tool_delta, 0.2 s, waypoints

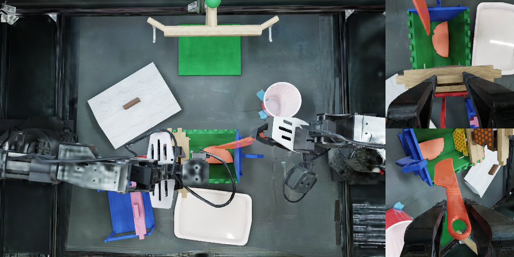R 134 677 27, -59 80 -3, -79 -58 20, 21. L -40 691 -40, 44 90 1, 2 0 -100, 33. Camera 900, -2 100 7, 100 2 0

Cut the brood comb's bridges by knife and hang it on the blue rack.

R529512503504491488479 L483519478501500497467
